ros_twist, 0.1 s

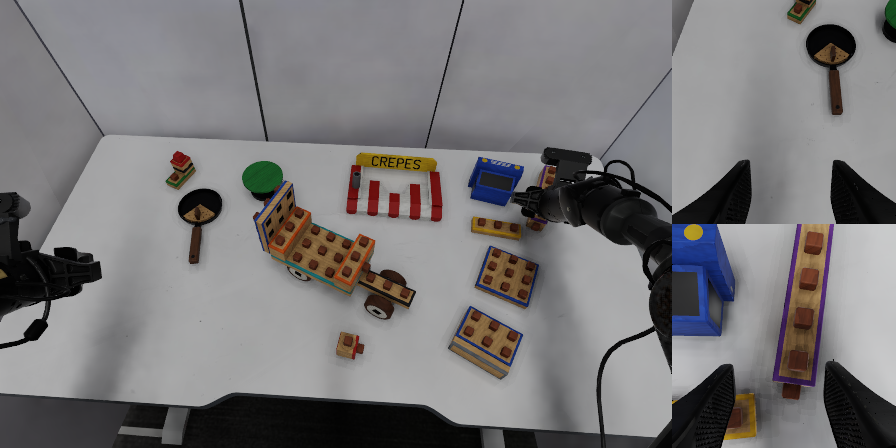R 506 -368 83, 57 -17 -80, -21 -98 5, 47. L 236 347 251, 62 12 -77, 17 -98 -1, 42. Camera 20 -8 695, 56 4 -83, 7 -100 0

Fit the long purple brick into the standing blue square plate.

right_twist: {linear: {x: -0.001, y: -0.012, z: -0.010}, angular: {x: 0.16, y: 0.17, z: -0.23}}
right_gripper: {position: 0.047}
left_twist: {linear: {x: 0.000, y: 0.000, z: 0.000}, angular: {x: 0.00, y: 0.00, z: 0.00}}
left_gripper: {position: 0.043}
